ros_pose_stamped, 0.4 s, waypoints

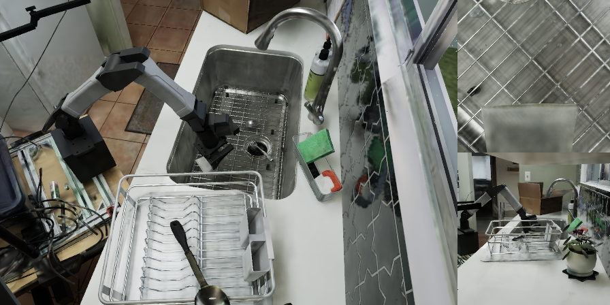R 353 -286 140, 27 -5 -96, 0 -100 5, 64. Camera 36 -862 1093, 34 48 -81, 82 -57 0
pose: {position: {x: 0.3528, y: -0.2858, z: 0.1400}, orientation: {x: 0.990, y: 0.004, z: 0.139, w: 0.024}}
gripper: {position: 0.0637}

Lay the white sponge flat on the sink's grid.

pose: {position: {x: 0.3321, y: -0.2708, z: 0.0655}, orientation: {x: 0.994, y: 0.002, z: 0.110, w: -0.005}}
gripper: {position: 0.0501}
